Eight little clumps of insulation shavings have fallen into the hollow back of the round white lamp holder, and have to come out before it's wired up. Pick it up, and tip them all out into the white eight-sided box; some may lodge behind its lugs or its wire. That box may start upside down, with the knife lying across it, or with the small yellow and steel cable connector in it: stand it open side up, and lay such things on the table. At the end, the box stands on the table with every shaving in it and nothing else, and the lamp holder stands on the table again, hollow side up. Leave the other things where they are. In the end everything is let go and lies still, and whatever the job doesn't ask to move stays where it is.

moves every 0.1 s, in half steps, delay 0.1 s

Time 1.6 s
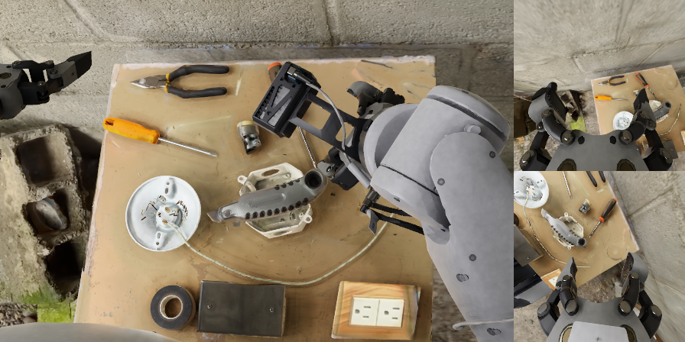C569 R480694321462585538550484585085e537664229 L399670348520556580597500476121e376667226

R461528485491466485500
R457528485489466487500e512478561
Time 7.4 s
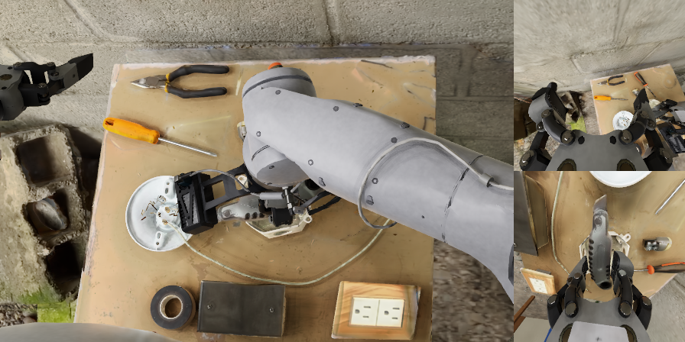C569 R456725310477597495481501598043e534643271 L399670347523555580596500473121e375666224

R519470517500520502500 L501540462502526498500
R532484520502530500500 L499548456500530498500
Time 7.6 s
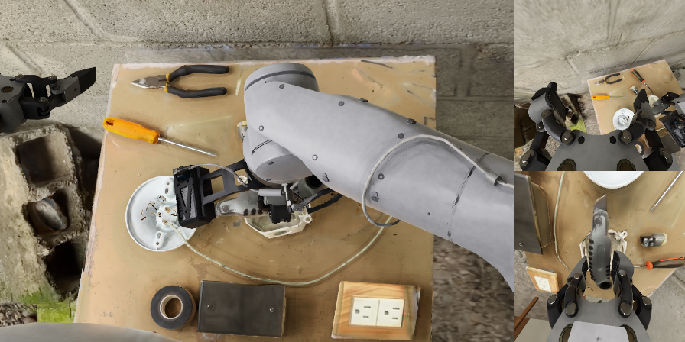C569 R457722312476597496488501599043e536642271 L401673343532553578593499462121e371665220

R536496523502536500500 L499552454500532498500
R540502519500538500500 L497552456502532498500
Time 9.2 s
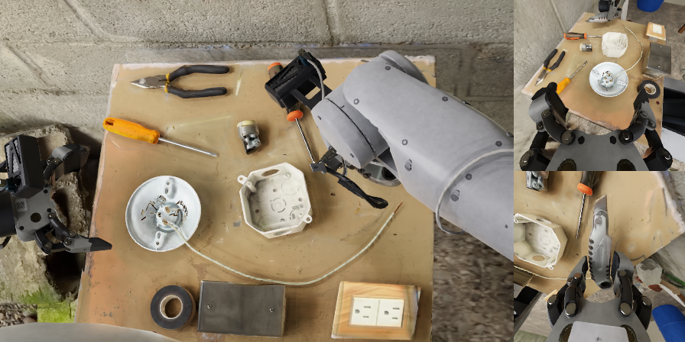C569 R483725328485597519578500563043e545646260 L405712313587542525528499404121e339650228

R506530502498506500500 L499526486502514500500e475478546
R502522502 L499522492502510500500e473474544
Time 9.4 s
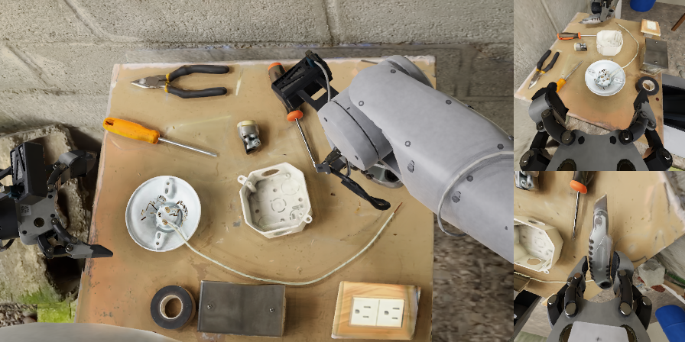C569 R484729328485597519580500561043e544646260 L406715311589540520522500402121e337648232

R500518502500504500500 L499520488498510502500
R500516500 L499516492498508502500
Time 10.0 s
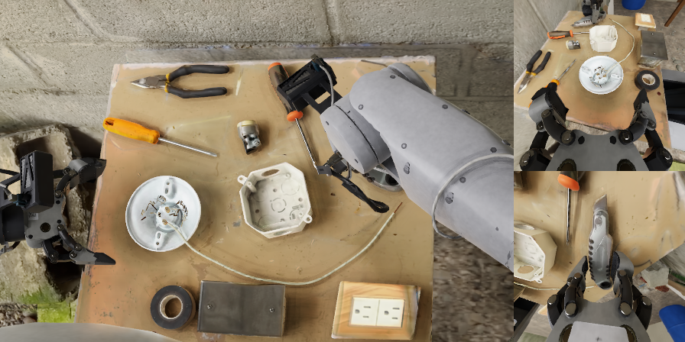C569 R485733329486597519581500559043e543648260 L406719309591540513514500401121e335645240

R500508500 L498506498
hold
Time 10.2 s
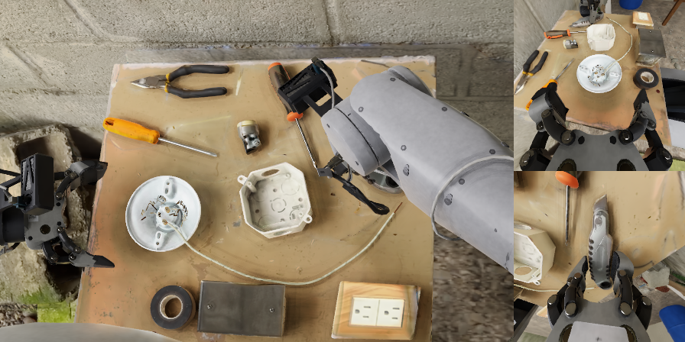C569 R485734329486597519581500559043e542648260 L406719308591540512513500401121e334645241

hold
hold
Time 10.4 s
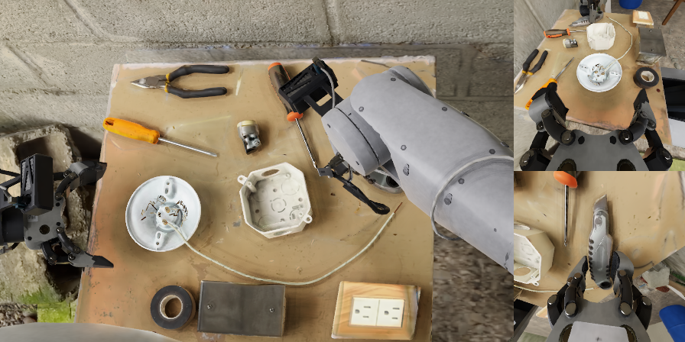C569 R485734329486597519581500559043e542648260 L406719309591540512513500401121e334645241

hold
R498500500500498500525 L512508501
R498498500500498500525 L524516502
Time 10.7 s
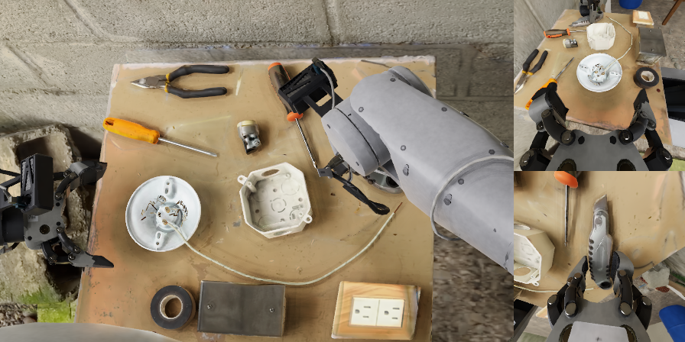C569 R485734329485597519580500559050e542648260 L406720309591540512513501401121e335645241

R502484498500500500517 L542526503
R504470496 L551532506e524518524
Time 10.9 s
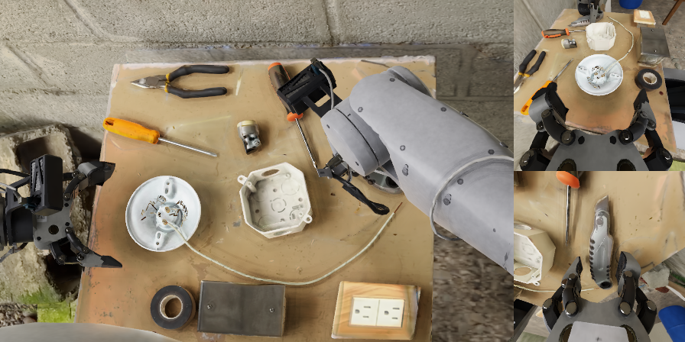C569 R484734328485597519580501560066e543648260 L409722309591540512513501401121e336646242

R508446495504498504500 L553526506e522514526
R512430493508496505500 L548522504
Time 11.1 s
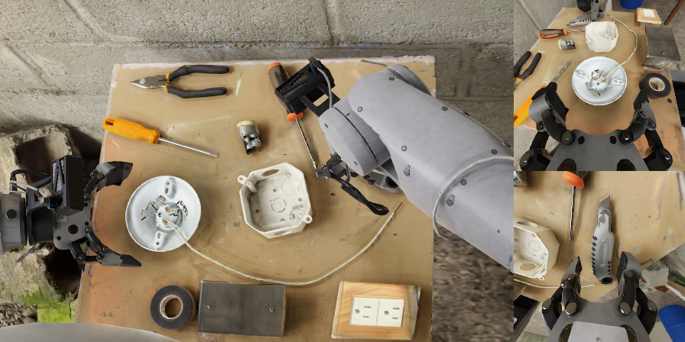C569 R484731328485597519580501560067e544647259 L414725310591540513513501401121e339649244

R514450495506498504500 L532514504
R513454491511496511500 L522510502
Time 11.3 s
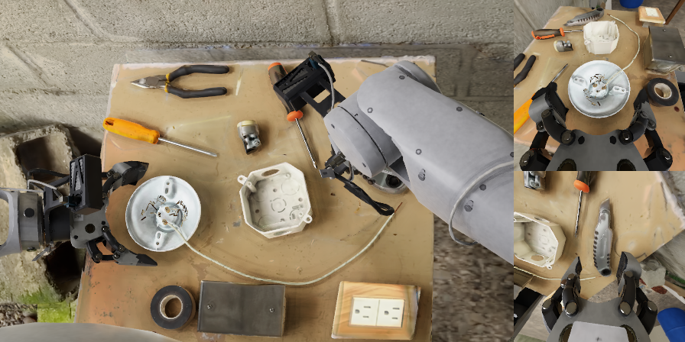C569 R485723327482596522579501561067e549645257 L420727310591540512513500401121e341650246

R515444485517490517500 L520512505
R526442478521488518500 L516506503e503498516
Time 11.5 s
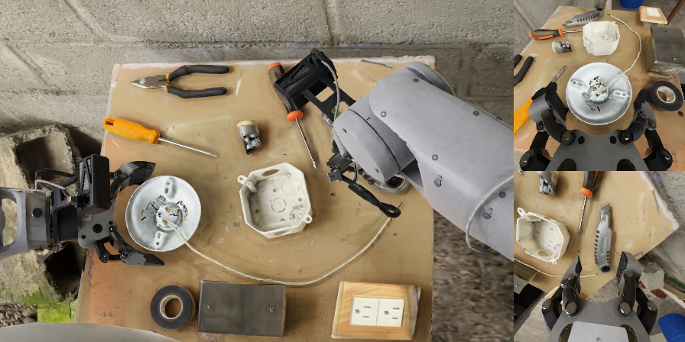C569 R485719326477594526577502563067e553643254 L421728310591540512513500401121e342651246

R528446474524488520500 L506502500e493490515
R530456468522490520500 L496502498
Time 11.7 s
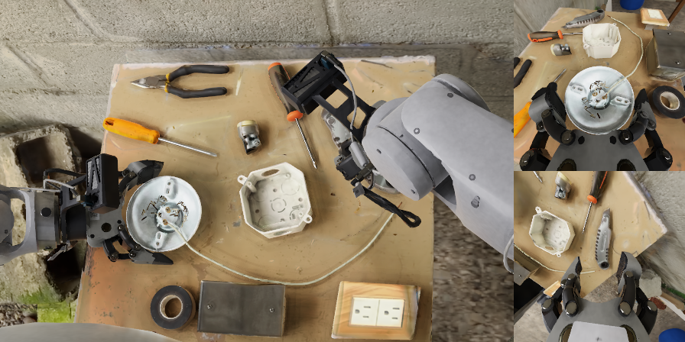C569 R487711324466587534573502568067e561639246 L422728311591540512513500401121e343651248

R530466470517490517500e547468430
R526478476513492511500
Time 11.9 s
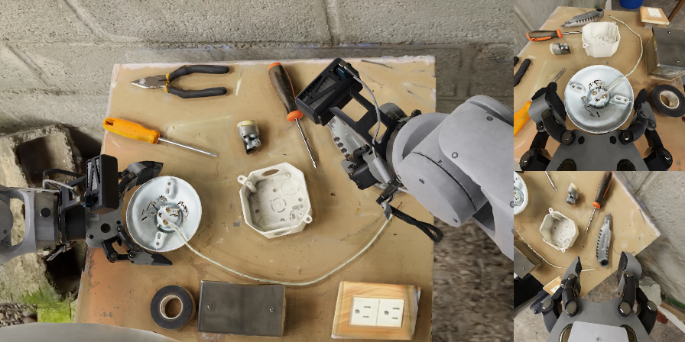C569 R489707321458582539570502571067e566636240 L422728310591540512513500401121e342650248

R521484480511496509500
R517486481509496507500
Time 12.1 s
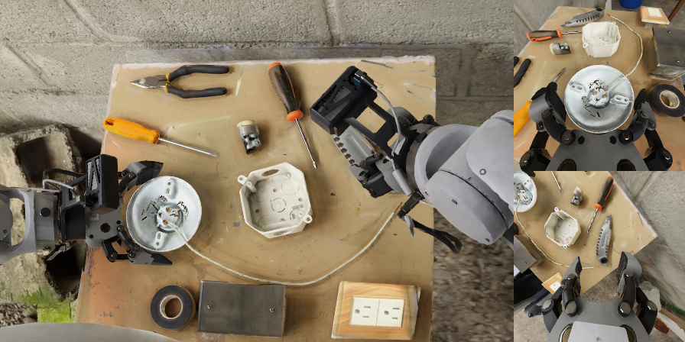C569 R490705320454579542569502573067e568634235 L422728311591540512513500401121e342650248

R517488483508496505500
R515490487506496506500 Le493490511
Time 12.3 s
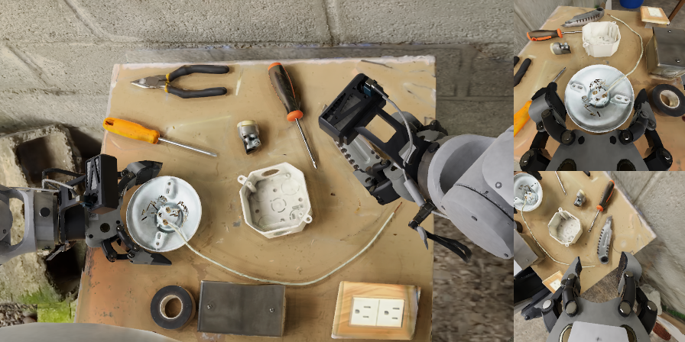C569 R491704319452577543568501573067e570632233 L422728311591540512513500401121e342650249

R513492487504496506500 Le493490513
R510494493
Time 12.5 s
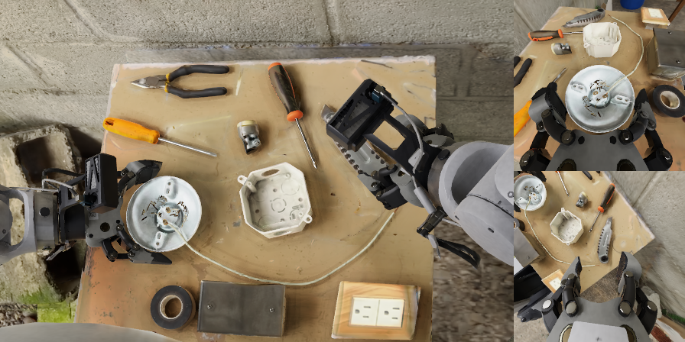C569 R492703317449574544566501575067e571630231 L422728311591540512513500401121e342649249

R507494491504498502500
R505490492506496504500
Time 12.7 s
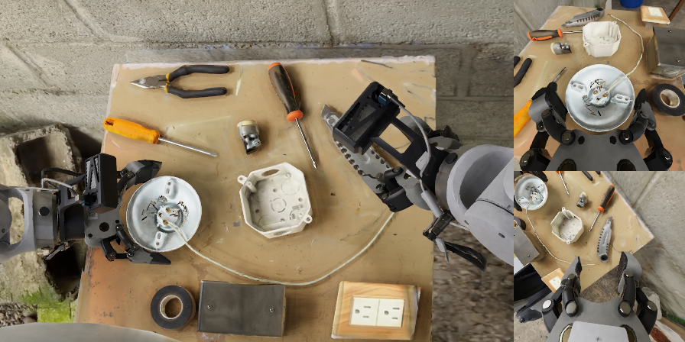C569 R493703317449573545566501575067e572629230 L422728311591540512513501401121e342649250

R509494489504496504500
R510496493
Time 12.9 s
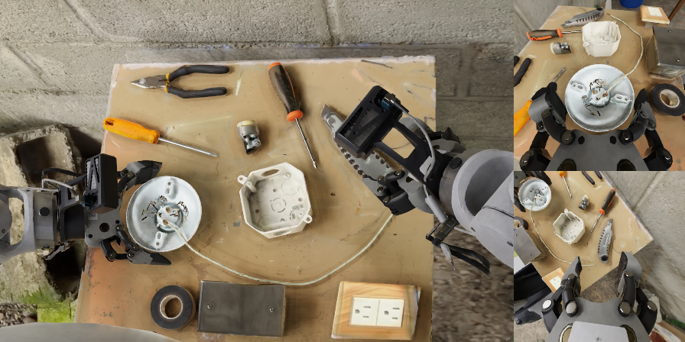C569 R493701316446571545565500576067e572628229 L422729310591540512513500401121e342649250

R506500496
hold
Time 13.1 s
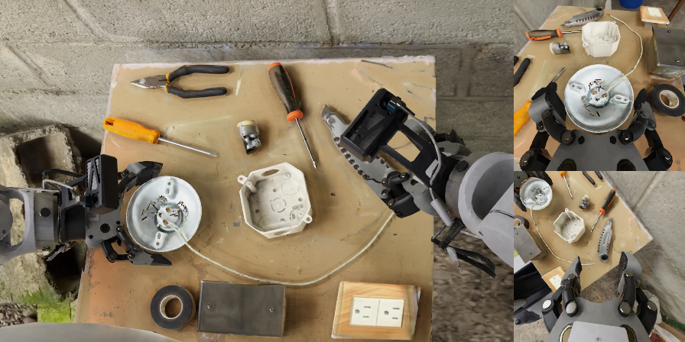C569 R494702315446571546565500576067e573627228 L422728310591540512513500401121e342649250

hold
hold
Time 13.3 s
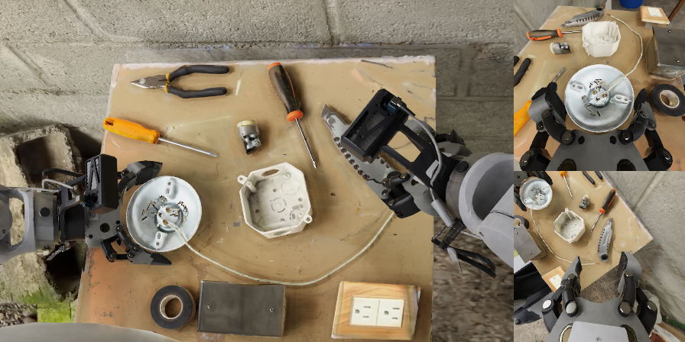C569 R494702315446571545565500576067e573627228 L422728311591540512513500401121e341649250

L500500500500500500494
L500500500500500500494
L500500500500500500488
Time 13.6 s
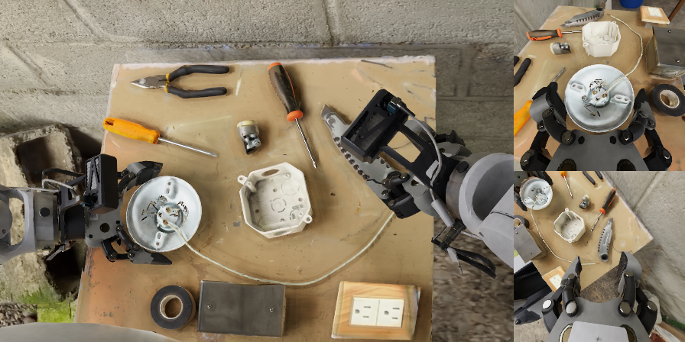C569 R494702315446571545565500576067e573627228 L422728311591540512513500401116e341649250

L500500500500500500488
L500500500500500500488
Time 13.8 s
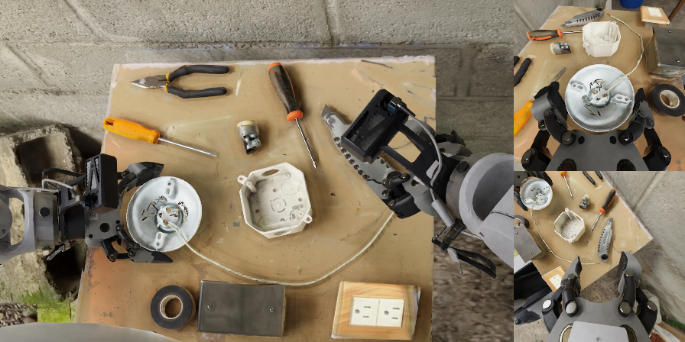C569 R494702315446571545565500576067e573627228 L422728311591540512513500401115e341649250

L500500500500500500494
L500500500500500500494
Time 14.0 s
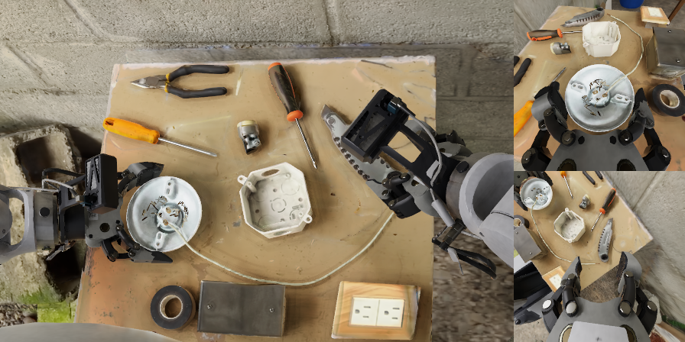C569 R494701315446571545565500576067e573627228 L422728311591540512513500401115e341649250

L502486498498500502494
L502472498498500502504
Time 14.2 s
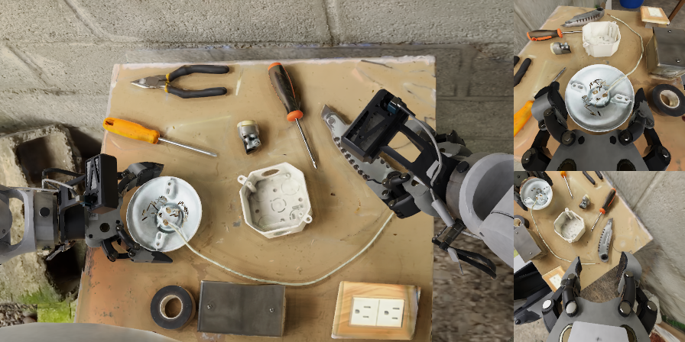C569 R494701315446571545565500576067e573627228 L422728311591541512513500401115e341649250

L512452493496496504500
L521442488493490509500
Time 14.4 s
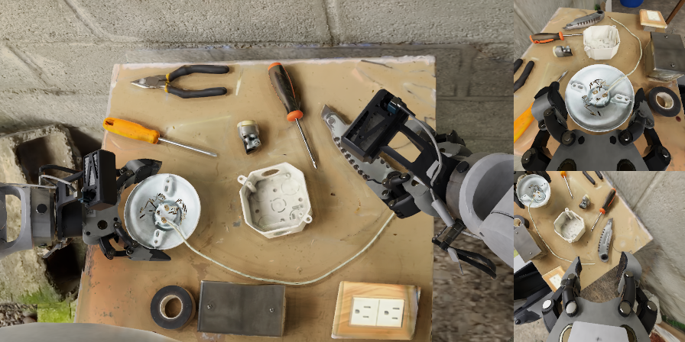C569 R494701315446571545565500576067e573627228 L422724311589544513515499401115e338646248

L539442479487486511500
L546452473483484515500
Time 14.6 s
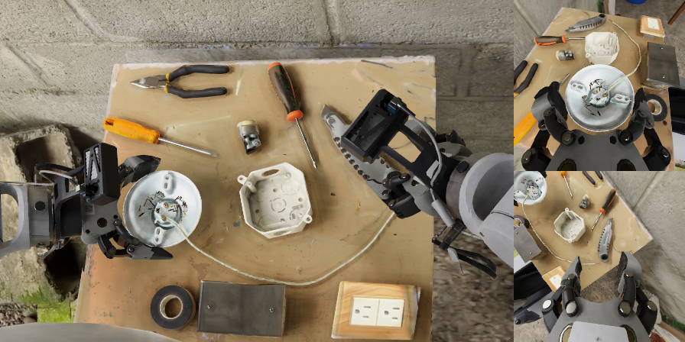C569 R494701315446571545565500576067e573627228 L426718310586548516521495402115e335645244

L550464468481484517500e487490483
L550474468479484518500e497500492
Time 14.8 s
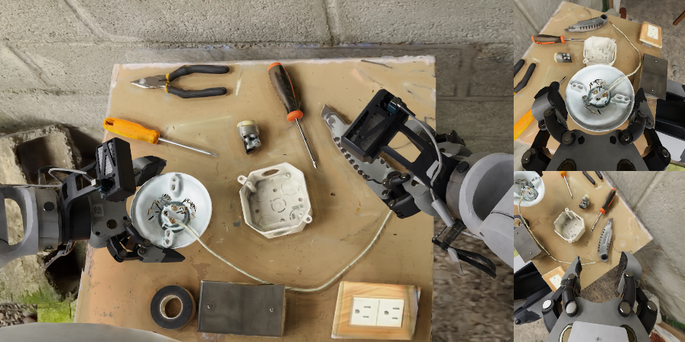C569 R494701315446571545565500576067e573627228 L429715308582554518526492404115e334644243

L552486468477484516500
L554492468477482514500
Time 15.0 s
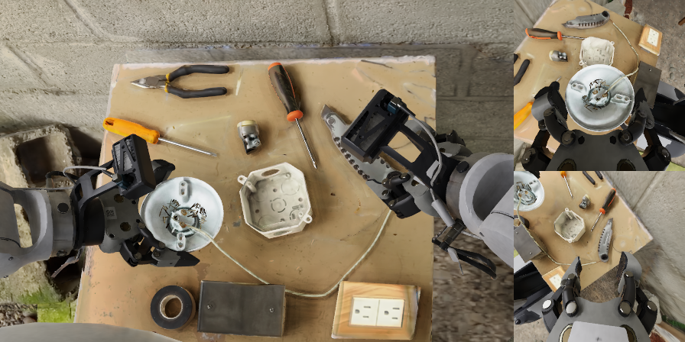C569 R494701315446571545565500576067e573627228 L434714305575563519536485408115e334644242

L552494470479484514500
L548494472481488511500
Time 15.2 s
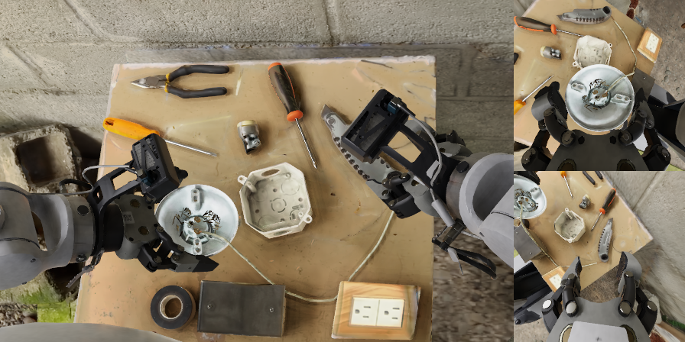C569 R494701315446571545565500576067e573627228 L439714302570569519543480412115e337647242

L537494481486490507500
L531492488490492505500
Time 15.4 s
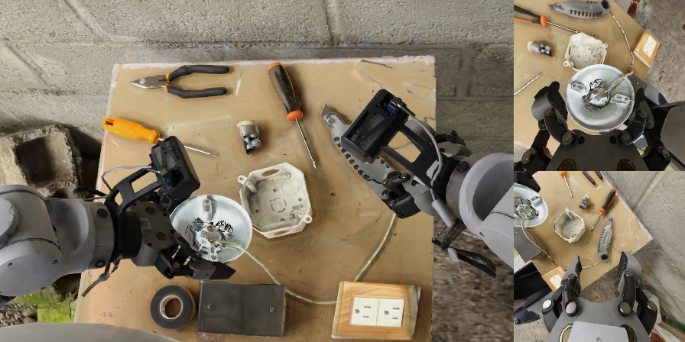C569 R494701315446571545565500576067e573627228 L443714300567572518547477415115e339649242

L525496488490492507500
L525494490492494505500
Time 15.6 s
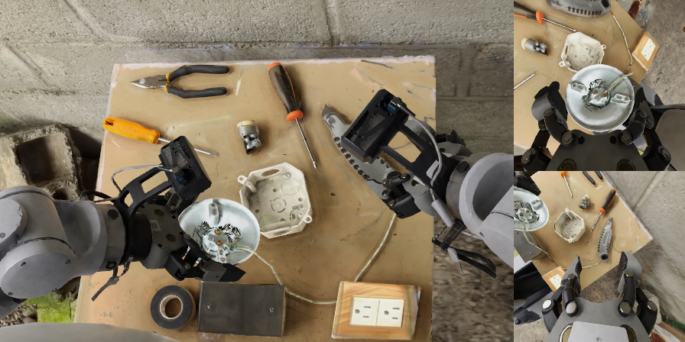C569 R494701315446571545565500576067e573627228 L445714299564575517551475418115e341651242

L522494492494496502500
L518496493494496502500
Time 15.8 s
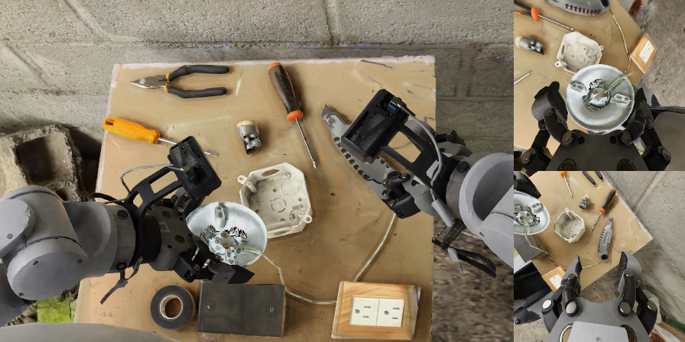C569 R494701315446571545565500576067e573627228 L446714298563576517552474419115e343652242

L512496495
L514496495496498502500
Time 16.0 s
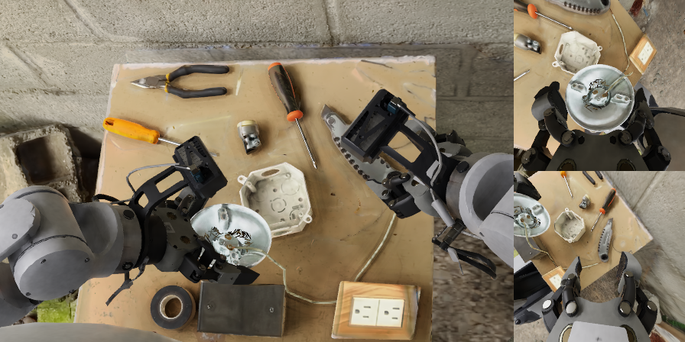C569 R494701315446571545565500576067e573627228 L447713297562577516554473420115e344653243

L514496495494496504500
L518494495494496502500
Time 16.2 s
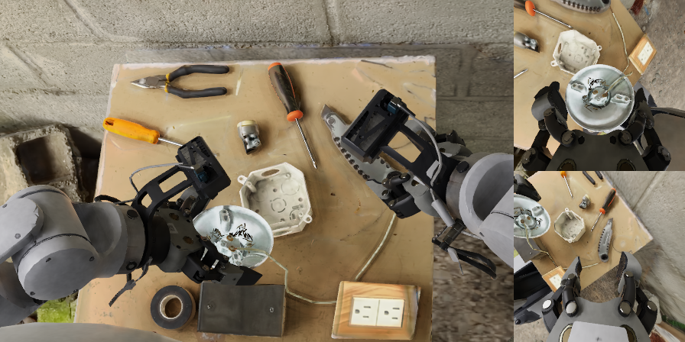C569 R494701315446571545565500576067e573627228 L448714297560578515555473421115e345654243

L510496499
L506498500
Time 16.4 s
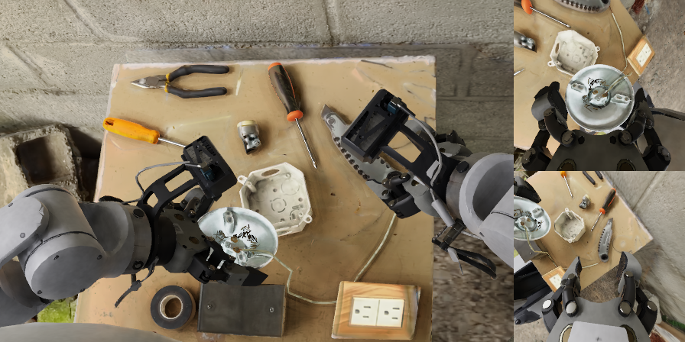C569 R494701315446571545565500576067e573627228 L449713296559579515557472423115e346654243

hold
hold
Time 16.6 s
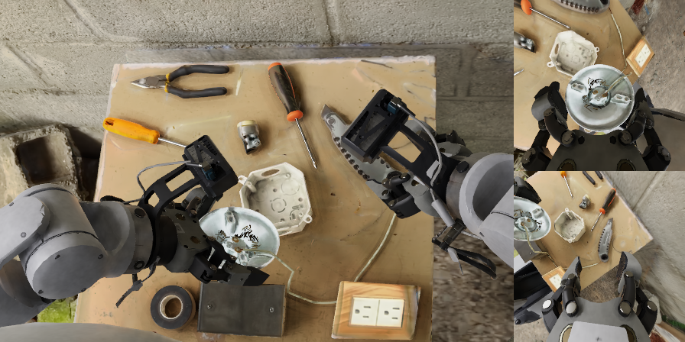C569 R494701315446571545565500576067e573627228 L450713296560579515557472423115e347655244

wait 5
L502500502496496502500
L504500504492494503500
L508498505484488505500
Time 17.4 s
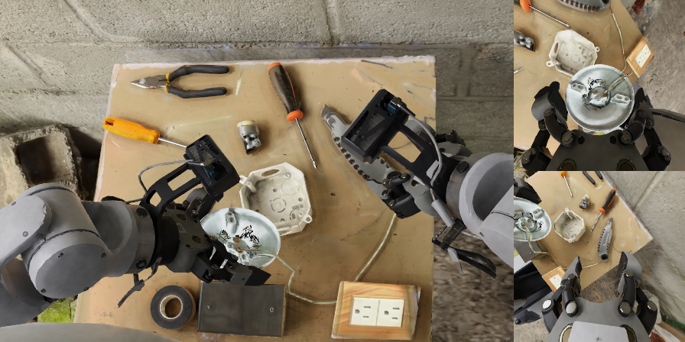C569 R494701315446571545565500576067e573627228 L450713296558580513558470425115e348655244

L511500509479482510500
L517496513475480510500
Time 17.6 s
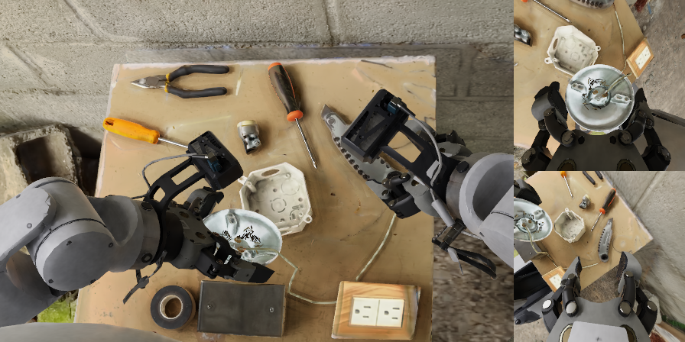C569 R494701315446571545565500576067e573627228 L451714297554583510565467431115e351657246

L517496515473480510500
L517498519473480510500
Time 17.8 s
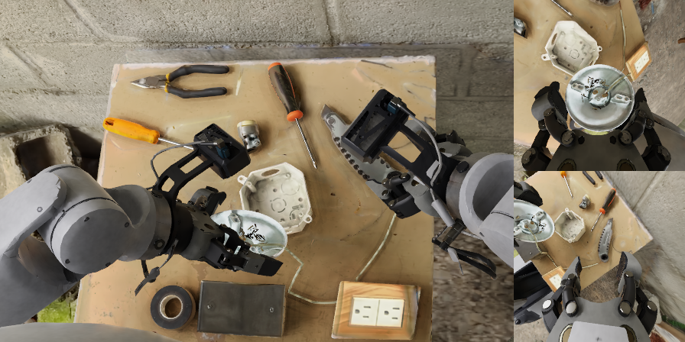C569 R494701315446571545565500576067e573627228 L452714298550587505571463440115e356659249

L517498517473480508500
L517498517472480506500
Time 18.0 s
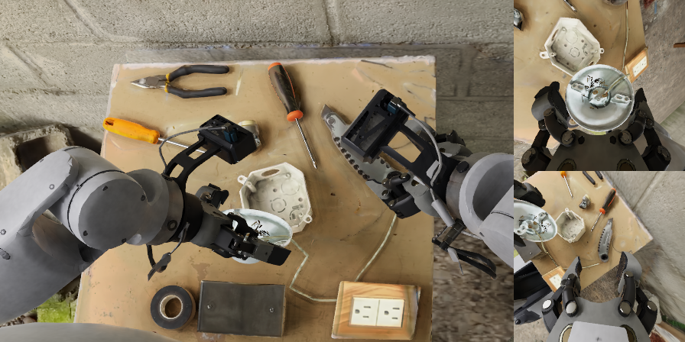C569 R494701315446571545565500576067e573627228 L453714299547588501575460448115e360660251

L515498515472480506500
L513496513474482504500e521492541
